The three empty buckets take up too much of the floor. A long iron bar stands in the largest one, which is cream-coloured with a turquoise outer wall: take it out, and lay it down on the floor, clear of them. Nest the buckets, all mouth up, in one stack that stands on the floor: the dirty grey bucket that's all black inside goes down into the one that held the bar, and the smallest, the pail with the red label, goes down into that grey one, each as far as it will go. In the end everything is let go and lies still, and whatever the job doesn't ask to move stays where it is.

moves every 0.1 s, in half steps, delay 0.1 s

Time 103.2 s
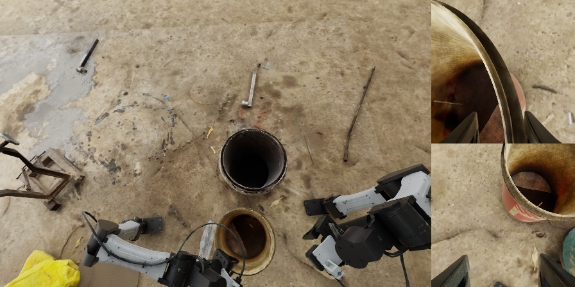C569 R557667230458586471438496578053 L502704208566575495459530414035

L452400539495492491500
L452414551497490493500
L452426565497486493500
L451436571497484493500
L449444571497484493500
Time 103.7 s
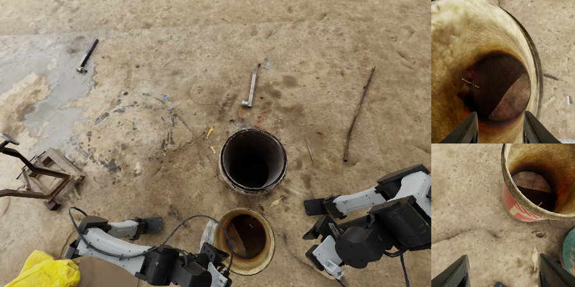C569 R557667230458586471438496578053 L494692215567574497463529412035

L445454570497484495500
L441466570496484497500
L439474568496484499500
R489504492 L434478563496484499500
R478510485 L430478558496486497500
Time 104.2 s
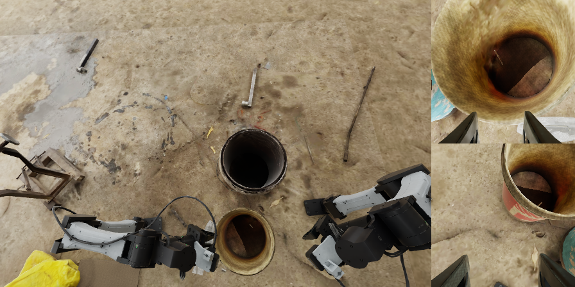C569 R557667230458586471438496578053 L485685231567574506476529407035

R469514479 L429478554496486497500
R452524470502502498500 L425480551494486497500
R439530462 L424482545494486497500
R436534458 L425488541494486499500
R434536456500502500500 L422490537494484499500
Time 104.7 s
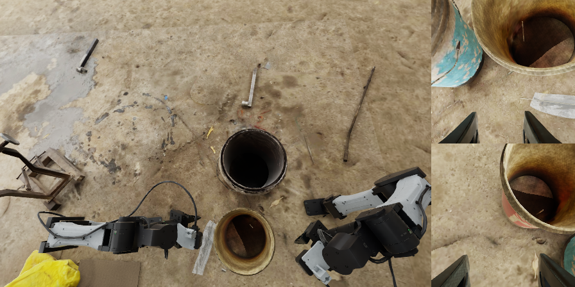C569 R551671226459587471438496578053 L470683245565574515491528404035

R434536456 L420492536494484499500
R434534456500502502500 L418496532494484499500
R436538456 L419498526494484497500
R444536459 L427500517494488497500
R451534464502502500500 L438502511494490499500
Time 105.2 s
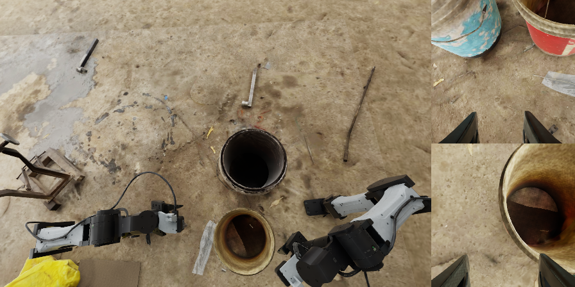C569 R539679218460587471437497578053 L455682254562575524505526404035

R458528469 L448500506494492499500
R467522477 L464500500
R473518480 L470502497496498497500
R478516485 L474500496497498495500
R480520485 L477498494
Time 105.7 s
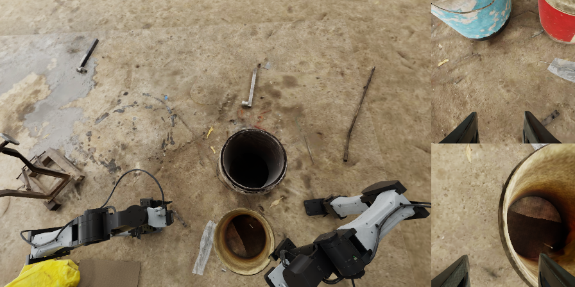C569 R533683214460587471437497578053 L446683257559576527512525404035

R480522485 L480496497499498496500
R482522487 L482496497
R482522487 L482498497499498496500
R484522487 L480498499
R487518490 L486494496
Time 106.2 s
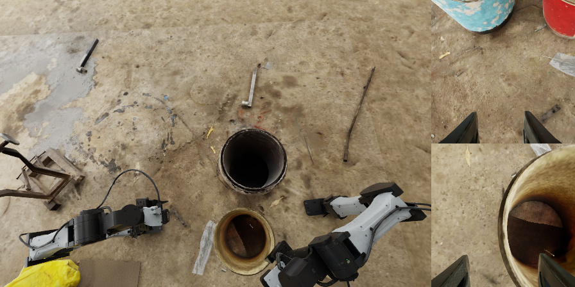C569 R531685212460587470437497578053 L442684258558576528515524404035

R489514492 L493494495
R493512495 L499494494
R495512495 L499492494499504494500
R495512495 L501494494
R495512495 L501492492499504496500
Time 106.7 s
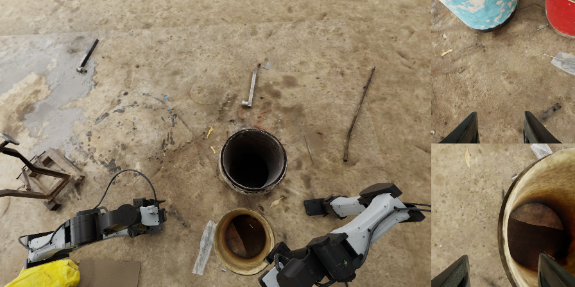C569 R530686211460587470437497578053 L440684258559575529517524404035

R496510497 L501494494
R496506499 L501494496
L501494496
L502496498
L502496500
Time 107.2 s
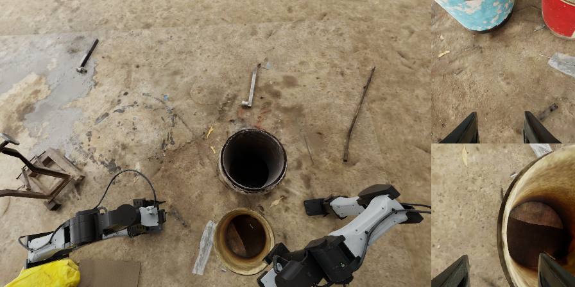C569 R529687211460587472438496578053 L440683257560575528516523404035

L502496500
L502496500
hold
hold
hold
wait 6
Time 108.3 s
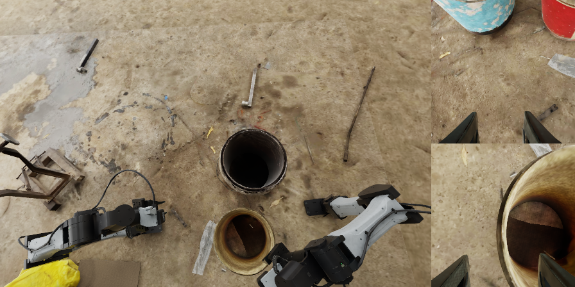C569 R529687211460587472438496578053 L440683257561575528516523404035

hold
R491518493498498502500
R482538485
R473564478498496502500
R467576475
R467566475495498503500
R471552477495498505500
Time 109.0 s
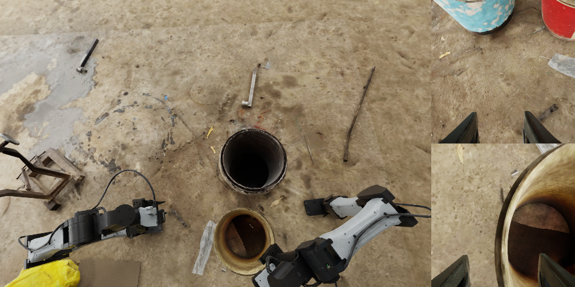C569 R526698209461588473438497578053 L440683257560575528516523404035

R477532480495498507500
R480524483495498507500
R488514488495498503500
R493510493
R497506495498498500472
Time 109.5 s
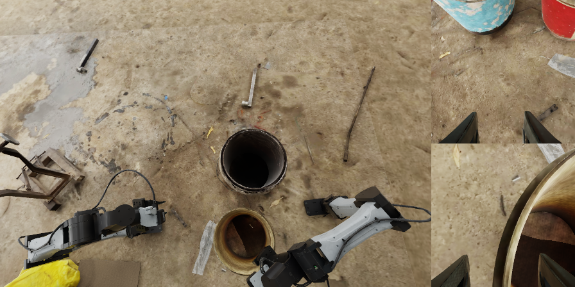C569 R523704206459587472438496578053 L440683257560575528516523404035

R500506498498498500472
R502506498500498500485
R502506498
R502504500
hold
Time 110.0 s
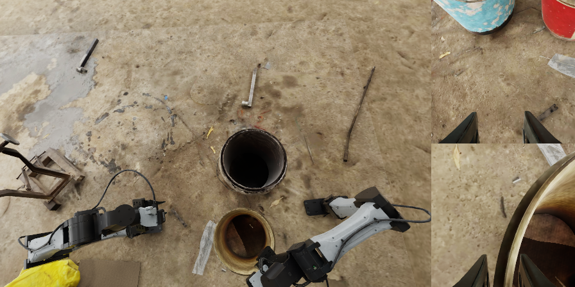C569 R522705206459586471438496578025 L440683257560575528516523404035

R502500500500498500475
R502500500500500500475
R504502499498500498486
R504504499499500496488
R504504499499500496488
